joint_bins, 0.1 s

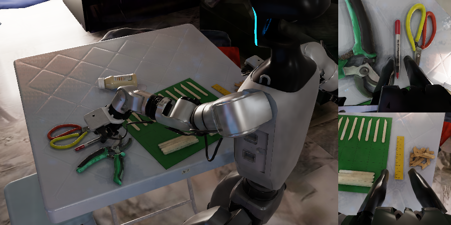R joints 38 -34 -32 -56 81 65 -35, 160 -235 54, 63 -9 -77, -18 -98 -2, 39. L joints -60 -9 42 48 -37 11 60, 411 163 15, 40 31 -86, 91 -25 33, 18. Camera -216 632 746, 48 -60 -65, -78 -62 0

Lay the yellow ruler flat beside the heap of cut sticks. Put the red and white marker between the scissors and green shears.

128 128 128 128 128 128 128 142 128 126 128 119 127 135 136 69
